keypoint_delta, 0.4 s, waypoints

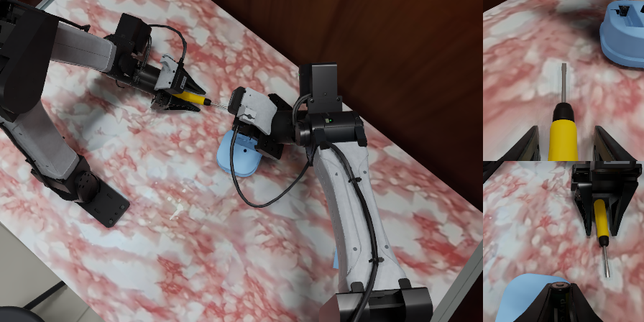R -3 640 178, -75 64 19, 26 2 97, 13. L -101 744 270, 87 42 -25, -27 -2 -96, 40. Camera 757, 0 99 17, 100 0 0

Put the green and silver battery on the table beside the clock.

R500497501500497512493496487 L499501499500497494502498503
